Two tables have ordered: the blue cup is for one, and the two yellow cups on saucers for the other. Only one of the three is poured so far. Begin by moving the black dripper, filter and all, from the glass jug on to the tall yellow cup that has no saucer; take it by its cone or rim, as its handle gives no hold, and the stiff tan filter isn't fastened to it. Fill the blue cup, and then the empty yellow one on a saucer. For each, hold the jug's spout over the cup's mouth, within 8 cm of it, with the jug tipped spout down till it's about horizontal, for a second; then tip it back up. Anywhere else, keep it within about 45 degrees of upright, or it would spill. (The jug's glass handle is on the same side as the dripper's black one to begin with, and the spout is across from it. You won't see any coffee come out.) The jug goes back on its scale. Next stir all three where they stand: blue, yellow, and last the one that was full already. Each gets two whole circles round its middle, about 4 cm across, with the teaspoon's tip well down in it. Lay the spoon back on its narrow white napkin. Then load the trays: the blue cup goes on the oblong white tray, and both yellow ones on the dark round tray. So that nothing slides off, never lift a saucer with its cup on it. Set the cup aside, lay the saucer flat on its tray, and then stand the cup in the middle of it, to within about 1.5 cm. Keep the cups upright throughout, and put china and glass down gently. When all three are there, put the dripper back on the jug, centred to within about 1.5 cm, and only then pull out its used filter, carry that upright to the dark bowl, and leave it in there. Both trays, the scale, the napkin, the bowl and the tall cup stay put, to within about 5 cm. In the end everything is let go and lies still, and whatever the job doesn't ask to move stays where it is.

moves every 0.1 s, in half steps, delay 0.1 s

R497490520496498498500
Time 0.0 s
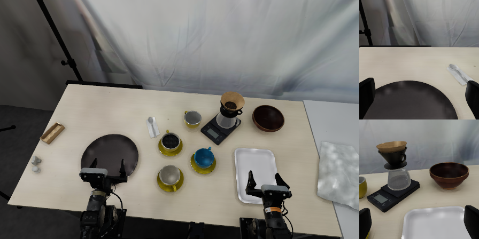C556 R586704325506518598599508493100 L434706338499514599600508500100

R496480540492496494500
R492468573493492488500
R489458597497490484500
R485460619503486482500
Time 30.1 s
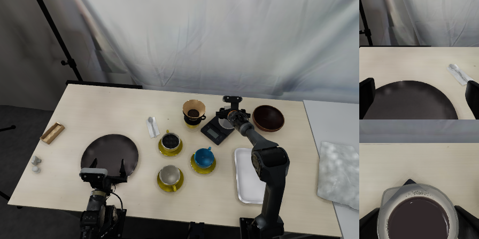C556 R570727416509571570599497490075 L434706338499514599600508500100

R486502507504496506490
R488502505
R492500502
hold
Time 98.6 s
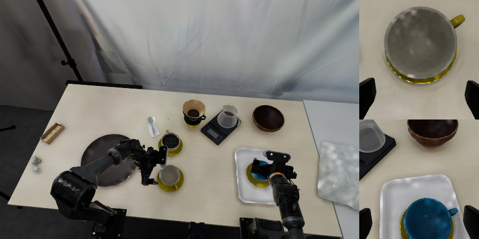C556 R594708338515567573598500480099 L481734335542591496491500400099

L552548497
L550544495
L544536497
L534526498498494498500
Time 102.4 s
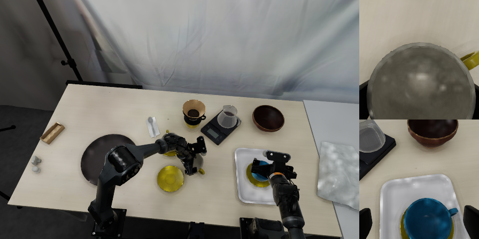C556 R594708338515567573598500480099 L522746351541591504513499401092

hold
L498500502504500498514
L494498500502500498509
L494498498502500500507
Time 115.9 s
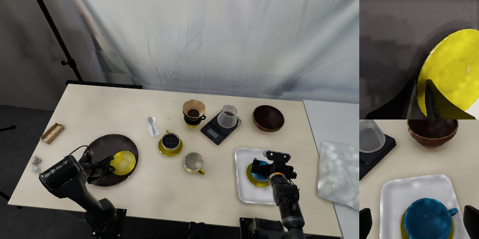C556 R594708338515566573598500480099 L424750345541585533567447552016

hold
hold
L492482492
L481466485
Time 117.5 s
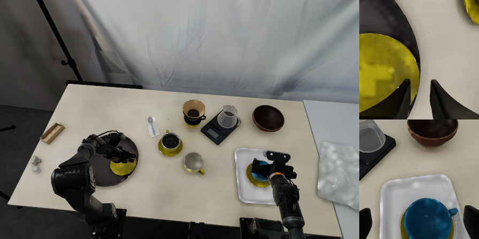C556 R594708338515566573598500480099 L452737353545589511586461468021

L613476514531580516500
L617476511533580514500
L622476501537578512500
L628474495537578510500
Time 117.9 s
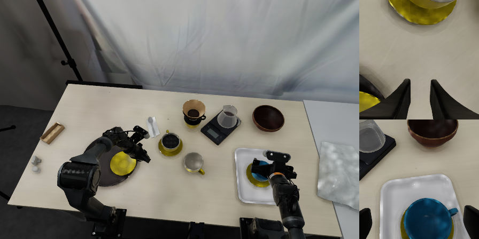C556 R594708338515566573598500480099 L471734353541591505564475428021

L638474488538578506500
L647472484538578504500
L639480484532566502500
L627488487528554500500
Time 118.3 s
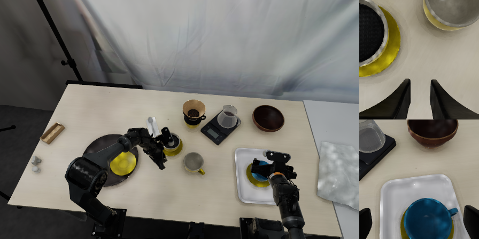C556 R594708338515566573598500480099 L493731350540591505528492404021

L598506496518534499500
L574518504512518497500
L544514507506508498500
L524502507506504498500
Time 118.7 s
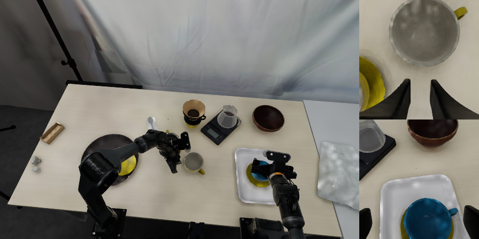C556 R594708338515566573598500480099 L505735349540591504515498401021

L514492505504504498500
L512490503504504496500
L510490501
L510492501
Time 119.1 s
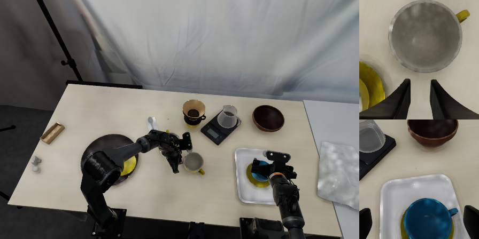C556 R594708338515566573598500480099 L506735350540591504514499401021

L510492501
L508494502
L506496500
L504498500
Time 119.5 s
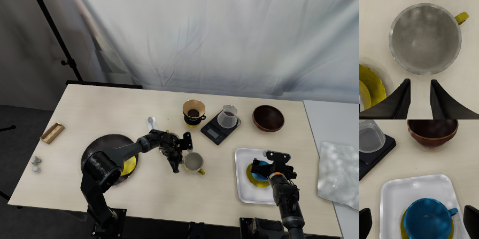C556 R594708338515566573598500480099 L507734350541591505513500401021

hold
hold
hold
hold
L500498500500500500540
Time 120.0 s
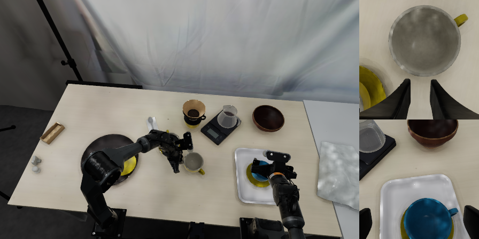C556 R594708338515566573598500480099 L507734350542591505513499401021

L500498500500500500540
L500498500500498500540
L500498498500500500540
L514514499500500500534
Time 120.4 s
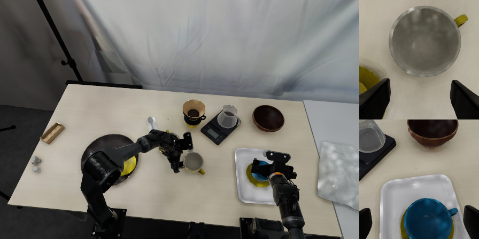C556 R594708338515566573598500480099 L507734350542591505513500401082

L526530501500500500518
L544544503500498502505
L556552505
L554544507
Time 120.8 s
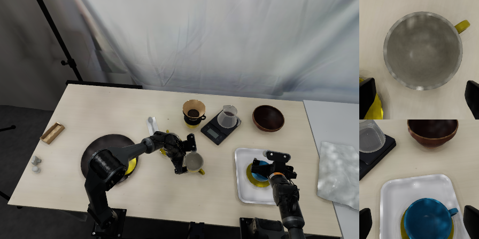C556 R594708338515566573598500480099 L513739350542591505512500401099

L546538507
L535528508
L526522507
L516518507
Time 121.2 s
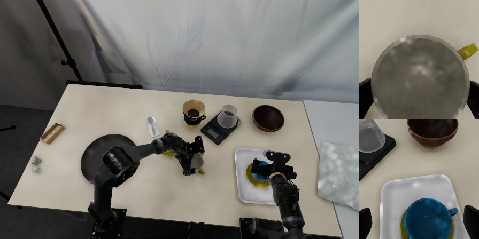C556 R594708338515566573598500480099 L521744351542591505513499401099

L512514505
L506512504
L500508504
L498506502
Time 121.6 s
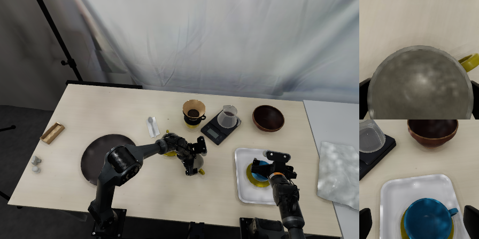C556 R594708338515566573598500480099 L522746351542591505513499401099

L496506502
L496506502
L496506502
L496504502
L498502502
hold
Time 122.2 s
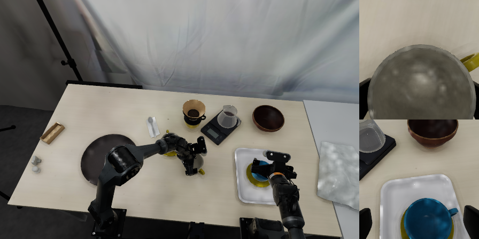C556 R594708338515566573598500480099 L522746351541591505513500401099

hold
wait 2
L500500500500500498492
L500500500500500498492
L500500500500500500485
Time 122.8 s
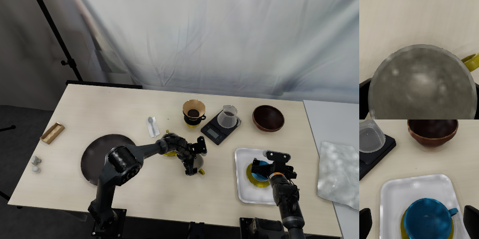C556 R594708338515566573598500480099 L522746351541591505513500401092

L498500500500500500485
L498482500500500500485
L498464500500502500492
L480452495500496500492
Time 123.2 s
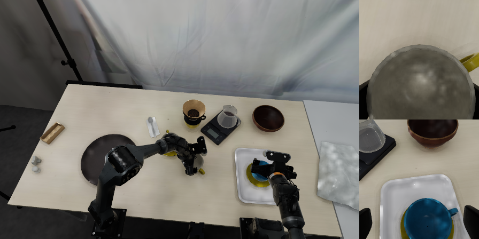C556 R594708338515566573598500480099 L522746351541591505513500401092

L461440492500490498492
L419442485502474496490
L383454479502460498490
L354470474500444498490
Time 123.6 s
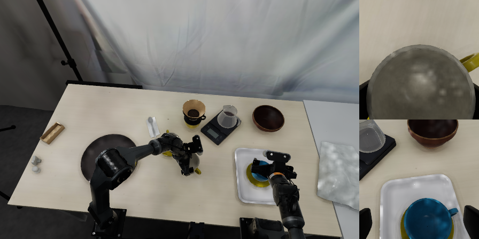C556 R594708338515566573598500480099 L511739347540591508523499403092

L346478477502434498490
L345482483504426496490
L343484489506420496490
L342484501506418496490
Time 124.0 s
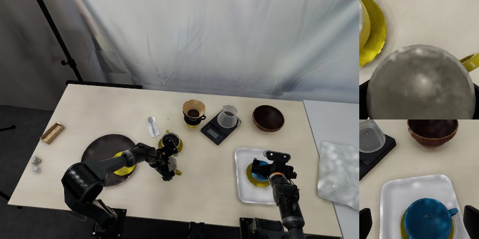C556 R594708338515566573598500480099 L485737342532592522558499419092

L340486511506418498490
L339486527506420498490
L340486537506424498490
L350490545504436498490
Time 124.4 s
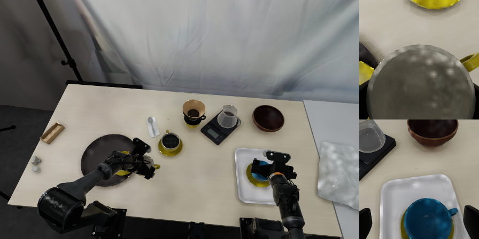C556 R594708338515566573598500480099 L458736346519591536589500454092

L360492544502446500490
L396502536502462498490
L423508528502474498490
L459518520502486498490
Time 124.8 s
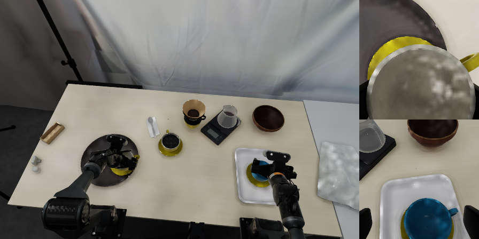C556 R594708338515566573598500480099 L439737351509592539598500478092

L481526519504492500490
L493526514504494500490
L496524508
L498518504
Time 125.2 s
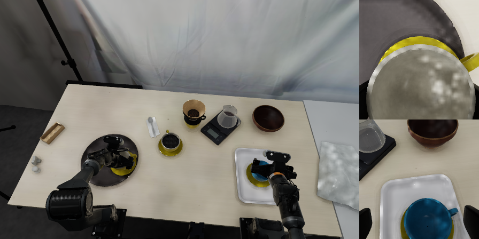C556 R594708338515566573598500480099 L437741352508592539598500481092

L500514506
L500512504
L500510504
L498510502
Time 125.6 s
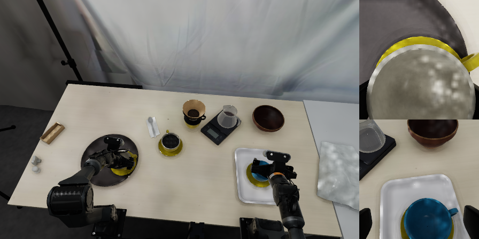C556 R594708338515566573598500480099 L436743353508591541598500482092

L498508498
L500506496
L500506494
L500506494
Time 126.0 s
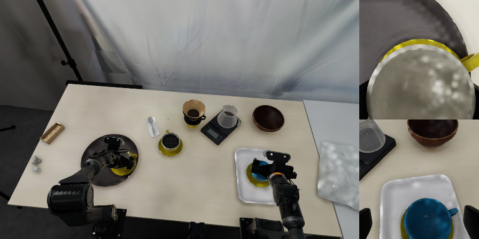C556 R594708338515566573598500480099 L436743354508591542598500481092

L500506494
L500506494
L500504496
L500504494498500500514
L500504494498500500509
L500504494498500500507
hold
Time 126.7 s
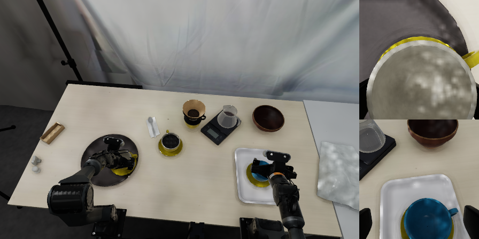C556 R594708338515566573598500480099 L437744353508591541598500481099

L498494492
L497488484
L497482474
L496476464
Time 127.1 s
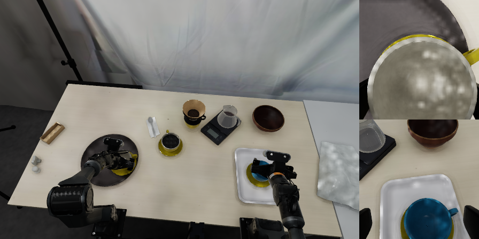C556 R594708338515566573598500480099 L436743352508591542598500482099

L493470450
L491464440
L497458442500502500500
L503456448504502498500
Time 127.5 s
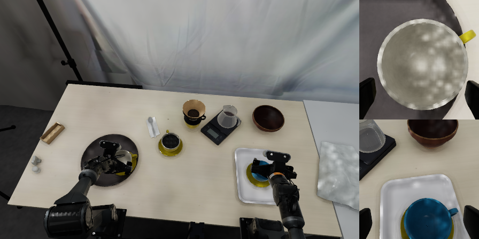C556 R594708338515566573598500480099 L435737344508590543598500481099

L526450472504514498500
L546448497504524498500
L584452529502540500500
L613458552500550502500
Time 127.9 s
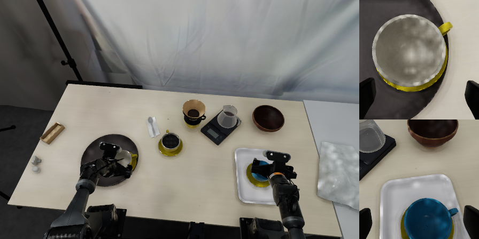C556 R594708338515566573598500480099 L441730342514589544596500471099

L634470564498552502500
L640484566496548502500
L642490570498538504500
L642488574502532502500
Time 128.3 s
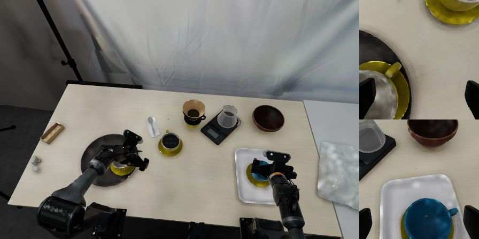C556 R594708338515566573598500480099 L464728352524591534583498445099

L622496569502524502500
L602502562502518502500
L571516554502510502500
L551524547
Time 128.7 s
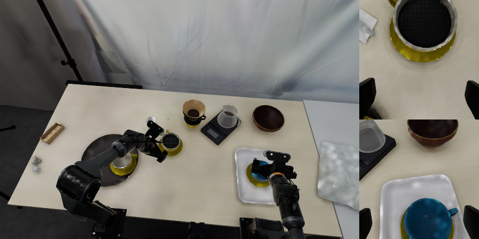C556 R594708338515566573598500480099 L481730362527591530577499436099

L530514532
L517502519
L511490511
L509488510
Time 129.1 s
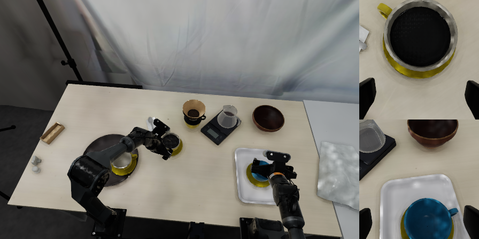C556 R594708338515566573598500480099 L484733365526592530576499435099

L507488510
L506488508
L504492506
L504494504
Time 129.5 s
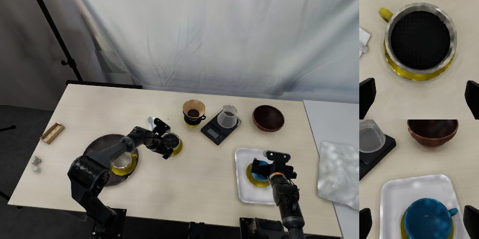C556 R594708338515566573598500480099 L484733366527591531576500435099

L502496502
hold
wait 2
L507514512
L515530523
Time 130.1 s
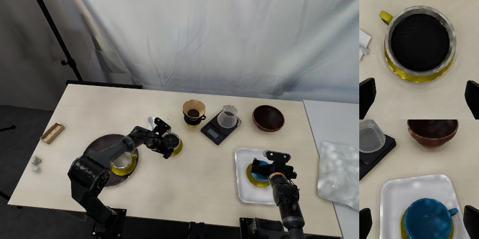C556 R594708338515566573598500480099 L485732367527591532576500435099

L526544537
L533550544
L534544542
L532536538
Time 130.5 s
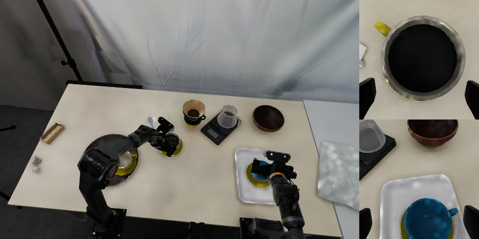C556 R594708338515566573598500480099 L489740373526591532576501435099

L526526529
L519520521
L515514515
L511512511500498498500
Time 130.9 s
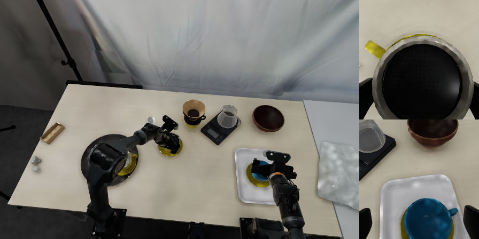C556 R594708338515566573598500480099 L493744378526591532576501435099

L506508508
L502504502
L502502500
hold
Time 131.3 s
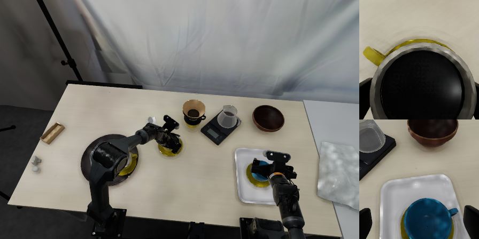C556 R594708338515566573598500480099 L494744378527591532576501435099

hold
L502502500500500500492
L502502500500500500492
L500502500500498500485
L496500502500498500485
L496482502500498500485
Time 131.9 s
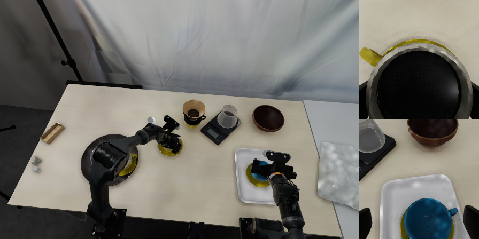C556 R594708338515566573598500480099 L494744378527591532576501435092

L496462502500498500492
L487450485500500500492
L480440469502502500492
L458442434
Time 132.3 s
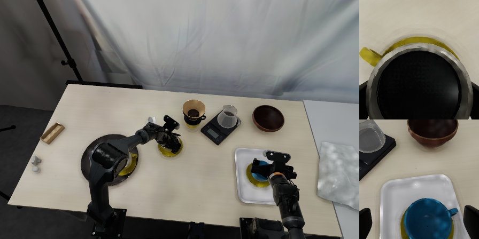C556 R594708338515566573598500480099 L493741376526592530576500435092

L438454403
L423472378
L421484374504502498490
L432490392506502498490
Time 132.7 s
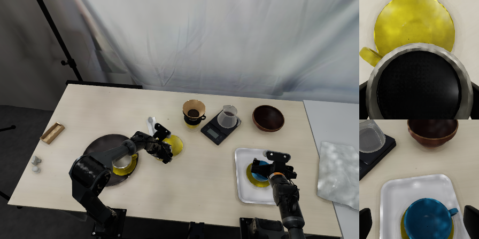C556 R594708338515566573598500480099 L480738356525593529576499436092

L445492409508500496490
L467504444508500496490
L482514469508502496490
L497520490508502496490
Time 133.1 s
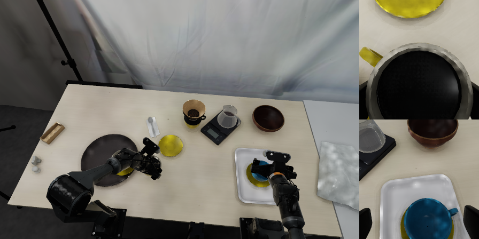C556 R594708338515566573598500480099 L472740343524593528577499436092

L504520502510502493490
L506516508508502496490
L506514508506502498490
L506510506
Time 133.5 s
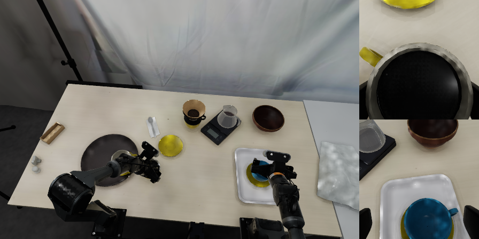C556 R594708338515566573598500480099 L472744343526592530577499436092

L504508504504502498490
L504502504504502498490
L504500502
hold
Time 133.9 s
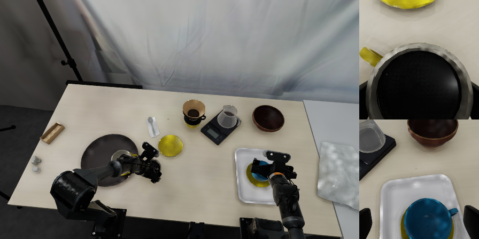C556 R594708338515566573598500480099 L472745343526592531577499436092

hold
L500498498504502500514
L498498496504502500509
L498498496502502500506
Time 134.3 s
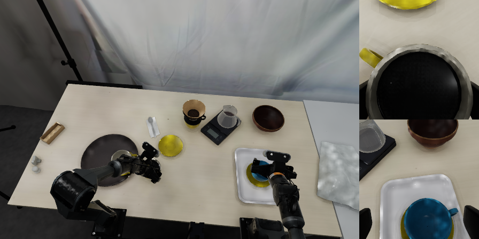C556 R594708338515566573598500480099 L473745344527591532577500436098

L498500492
L491496482
L485492477
L478486467
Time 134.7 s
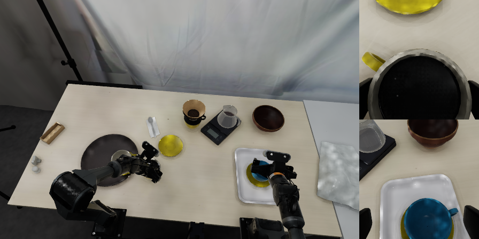C556 R594708338515566573598500480099 L473744344528590534577500436099

L470486460496504502500
L461478448494504504500
L453472441494504504500
L455462446492496500500
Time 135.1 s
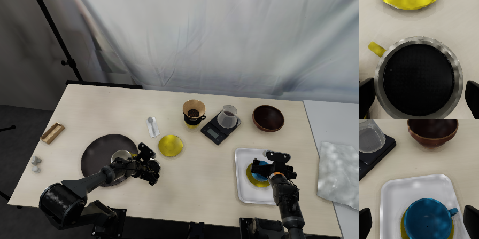C556 R594708338515566573598500480099 L469739339529589534577499436099

L457458456492490498500
L471448490485480491500
L483438519481470485500
L497442560469458478500
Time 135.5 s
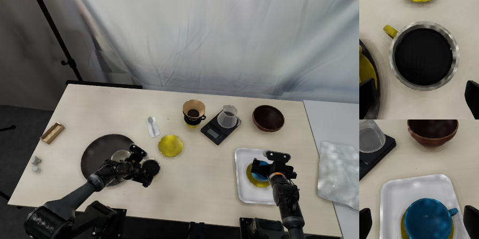C556 R594708338515566573598500480099 L464730337529589534584493445099

L507456586460452472500
L512480605450450465500
L514498611446450461500
L516510609450456459500
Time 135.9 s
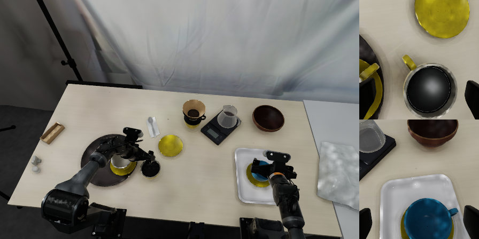C556 R594708338515566573598500480099 L465724356536590524592469475099

L518522605454460459500
L519548579458468466500
L521566559460476472500
L530566528471488482500
